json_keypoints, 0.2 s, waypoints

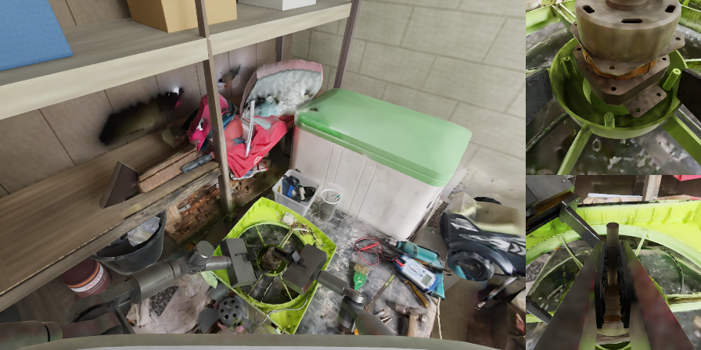R 573 -55 153, 61 75 -24, 78 -63 2, 7. L 573 -5 96, 39 -72 -57, -92 -35 -19, 94. Base. Camera 58 2 1023, 74 0 -67, 0 -100 1
{"right": {"points": [499.1, -145.5, 181.5, 562.5, -46.9, 152.4, 583.2, -63.6, 153.0]}, "left": {"points": [526.6, 81.5, 164.7, 520.6, -24.9, 85.5, 625.5, 14.5, 106.6]}, "base": [0.0, 0.0, 0.000]}

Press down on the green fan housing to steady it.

{"right": {"points": [499.9, -144.5, 179.5, 565.9, -48.1, 150.6, 581.5, -60.7, 151.0]}, "left": {"points": [526.7, 83.5, 163.4, 520.7, -22.2, 83.2, 625.6, 16.8, 104.9]}}
